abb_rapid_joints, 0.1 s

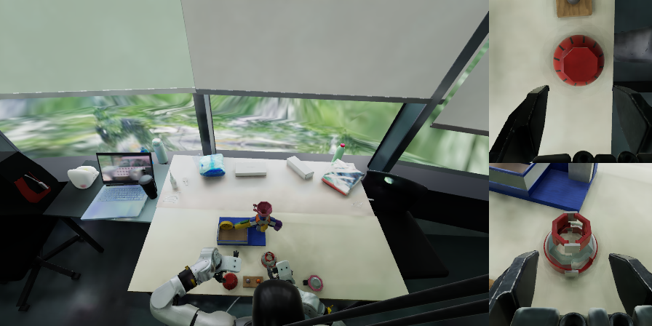R joints -14 -37 31 -45 57 47 -44, 263 -45 65, 81 32 -50, 37 -93 1, 54. L joints -53 84 -43 -34 -21 48 -72, 212 154 93, -1 -26 -97, -100 4 0, 49. Camera -73 66 1016, 70 4 -71, 6 -100 0
T_ROB_R: MoveAbsJ [-13.7,-37.4,31.3,-44.5,57.4,46.8,-43.7], vmax, fine, tool0;
T_ROB_R: g_MoveTo 54.5;
T_ROB_L: MoveAbsJ [-52.6,83.5,-43.1,-33.6,-20.7,47.8,-71.8], vmax, fine, tool0;
T_ROB_L: g_MoveTo 49.1;

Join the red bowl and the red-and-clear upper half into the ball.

T_ROB_R: MoveAbsJ [-15.1,-36.4,32.0,-41.8,56.4,46.3,-42.5], vmax, fine, tool0;
T_ROB_R: g_MoveTo 55.4;
T_ROB_L: MoveAbsJ [-52.0,82.0,-44.2,-33.9,-19.8,48.7,-70.4], vmax, fine, tool0;
T_ROB_L: g_MoveTo 49.9;
